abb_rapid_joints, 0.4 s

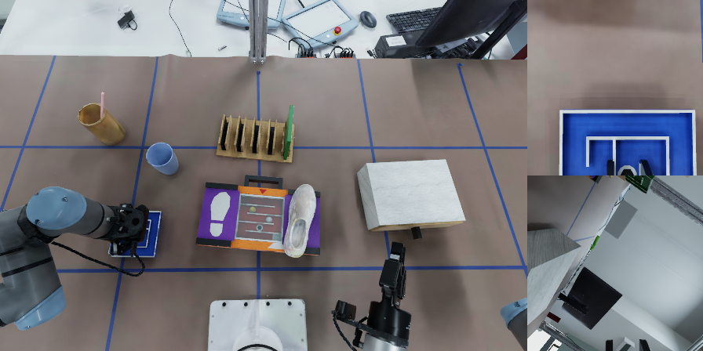R joints -18 -64 117 -210 35 77, 233 -304 240, 95 -32 0, 18 54 82, 29. L joints -27 -90 -111 -115 -110 19, 308 350 40, -1 -5 -100, -100 2 1, 29. Camera 191 -3 820, 35 -2 -94, -2 -100 2
T_ROB_R: MoveAbsJ [-17.8,-64.3,117.1,-209.7,34.5,76.8], vmax, fine, tool0;
T_ROB_R: g_MoveTo 28.7;
T_ROB_L: MoveAbsJ [-27.3,-90.4,-110.9,-114.8,-110.0,19.4], vmax, fine, tool0;
T_ROB_L: g_MoveTo 28.9;

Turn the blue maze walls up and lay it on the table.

T_ROB_R: g_MoveTo 29.2;
T_ROB_L: MoveAbsJ [-26.7,-91.1,-108.6,-116.7,-109.6,18.9], vmax, fine, tool0;
T_ROB_L: g_MoveTo 0.0;
